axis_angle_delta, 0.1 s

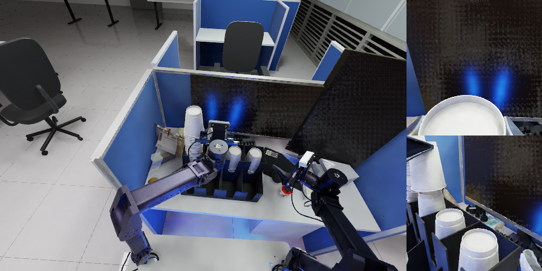R 337 -247 290, 65 76 -1, 76 -65 -2, 88. L 421 29 368, 100 -2 -2, -2 -100 -2, 63. Camera -83 69 869, 68 3 -74, 7 -100 3

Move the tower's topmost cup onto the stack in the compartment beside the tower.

right position: 0.0 0.0 0.0; rotation: -0.25 0.09 -0.96 0.1
left position: 0.1 0.0 -1.5; rotation: 0.57 0.14 -0.81 0.1; gripper: 5.7
